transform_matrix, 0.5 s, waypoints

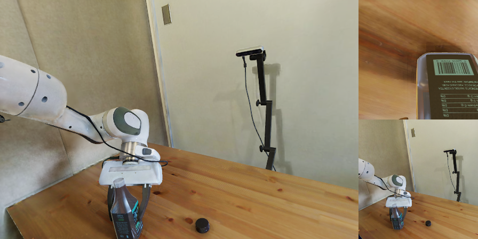R 436 -36 69, -62 -33 -71, 47 -88 1, 79. Camera 166 -479 472, 76 59 -27, 58 -81 -12
matrix: 0.630 0.468 -0.620 0.436 0.329 -0.884 -0.332 -0.036 -0.704 0.005 -0.711 0.069; gripper: 0.079

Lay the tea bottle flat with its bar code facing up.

matrix: 0.627 0.468 -0.623 0.438 0.328 -0.884 -0.333 -0.036 -0.707 0.004 -0.707 0.068; gripper: 0.056
